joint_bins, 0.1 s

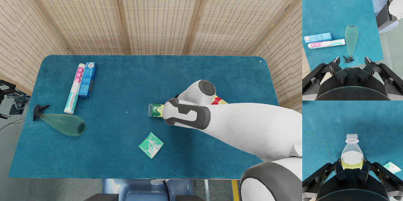R joints -15 26 24 -134 13 160 44, 512 -131 32, 1 25 -97, -100 7 0, 61. L joints 8 6 28 -117 -10 115 99, 454 533 255, -4 -17 -98, -97 23 0, 85. Camera 244 -20 890, 36 1 -93, 2 -100 0

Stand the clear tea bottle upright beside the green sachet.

129 126 127 127 127 127 130 63 128 128 128 128 128 128 128 255
